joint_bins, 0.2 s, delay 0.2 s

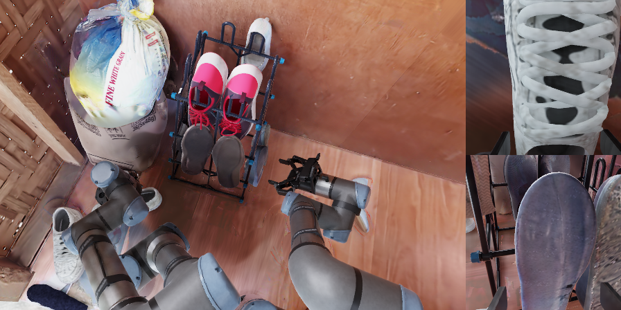R joints -94 -103 -128 -25 151 -75, 478 -145 182, 19 86 -48, 98 -20 3, 88. L joints -34 -64 -152 -59 79 -70, 271 279 56, 12 -18 -98, 81 59 -1, 87. Camera 3 -14 1227, 42 2 -91, 28 -95 11

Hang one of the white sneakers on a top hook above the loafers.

128 128 128 128 128 128 255 127 126 127 131 130 127 255
